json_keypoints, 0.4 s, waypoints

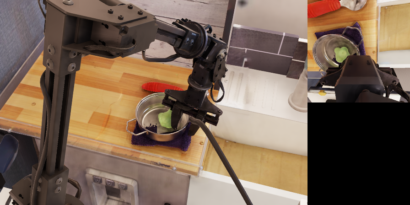R 258 -115 42, -13 14 -98, -11 -99 -12, 19. Camera -175 -185 587, 64 19 -75, 28 -96 0
{"arm": {"points": [273.8, -131.9, 159.9, 260.2, -95.9, 44.5, 255.7, -134.7, 39.6]}}

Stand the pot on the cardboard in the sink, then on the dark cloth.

{"arm": {"points": [276.8, -140.9, 186.9, 265.7, -105.8, 70.7, 261.0, -147.7, 66.3]}}
